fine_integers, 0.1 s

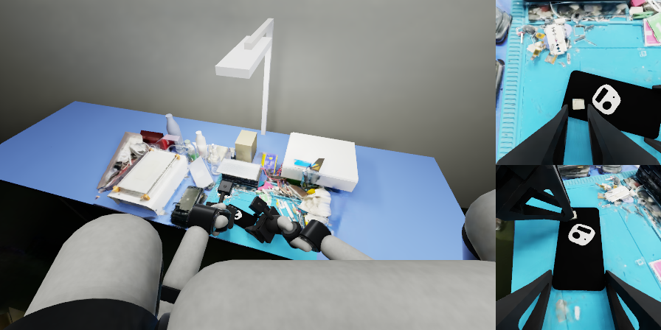R 410 49 13, 38 69 -61, 87 -49 -1, 61. L 439 142 25, 53 -14 -83, -27 -96 -1, 23. Base. Camera 63 60 667, 69 1 -72, 0 -100 -1
40981,4916,1327,-21359,-12437,-10441,6136,43852,14244,2534,29158,-4048,8812,2273,0,0,0

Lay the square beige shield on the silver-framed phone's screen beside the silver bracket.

40973,4931,1334,-21349,-12439,-10439,7756,43757,14128,3850,29110,-4054,8822,2250,0,0,0
